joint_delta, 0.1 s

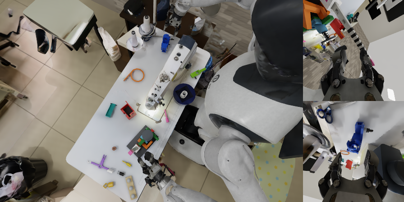R joints 10 -27 -21 -77 94 56 16, 479 -360 161, 18 32 -93, -94 -23 -26, 72. L joints -26 64 55 -115 -86 13 -35, 225 421 193, 91 -27 -30, 40 73 56, 37. Camera 237 308 1017, 12 -21 -97, -87 -50 0

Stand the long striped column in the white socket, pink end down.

R500500500500500500500501 L488508508511360568514501
